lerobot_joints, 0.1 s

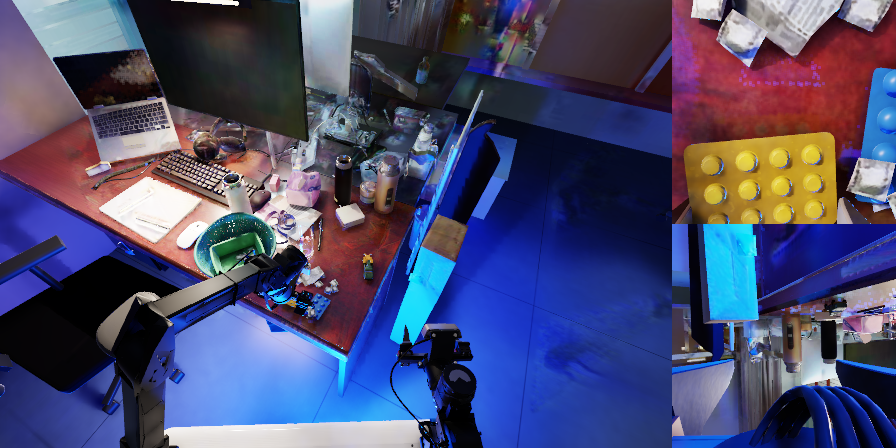R joints -3 3 0 -11 -3 1, 238 -301 88, 96 1 -27, 0 100 4, 88. L joints -38 116 88 -49 -5 -12, 351 42 34, 22 -8 -97, -42 -91 -2, 64. Camera -58 -69 839, 65 -3 -76, -3 -100 1
{"right_j1.pos": -2.6, "right_j2.pos": 2.7, "right_j3.pos": 0.0, "right_j4.pos": -10.8, "right_j5.pos": -3.1, "right_j6.pos": 1.1, "right_grip.pos": 100, "left_j1.pos": -37.6, "left_j2.pos": 115.7, "left_j3.pos": 88.2, "left_j4.pos": -48.6, "left_j5.pos": -5.0, "left_j6.pos": -12.4, "left_grip.pos": 73}

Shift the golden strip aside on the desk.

{"right_j1.pos": -2.6, "right_j2.pos": 2.7, "right_j3.pos": 0.0, "right_j4.pos": -10.8, "right_j5.pos": -3.1, "right_j6.pos": 1.1, "right_grip.pos": 100, "left_j1.pos": -37.0, "left_j2.pos": 114.4, "left_j3.pos": 81.8, "left_j4.pos": -42.4, "left_j5.pos": -4.5, "left_j6.pos": -10.9, "left_grip.pos": 60}
